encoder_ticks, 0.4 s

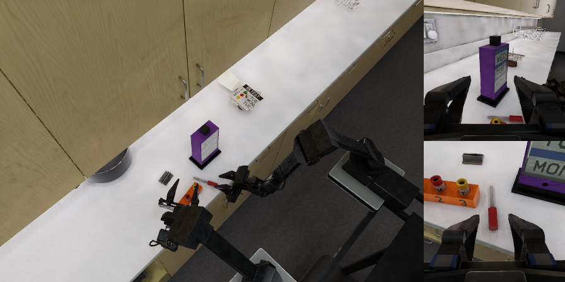R joints 57 50 22 44 -49 -14, 371 78 53, 83 31 -46, 35 -94 0, 42. L joints 18 42 34 77 -94 -12, 404 213 196, 51 -86 11, -86 -51 0, 65. Camera 29 487 1264, 35 -37 -86, -71 -70 1
2700,2618,2293,2543,1487,1883,42,2257,2524,2431,2922,974,1906,65

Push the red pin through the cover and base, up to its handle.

2686,2643,2271,2505,1494,1894,42,2257,2524,2431,2922,974,1906,65
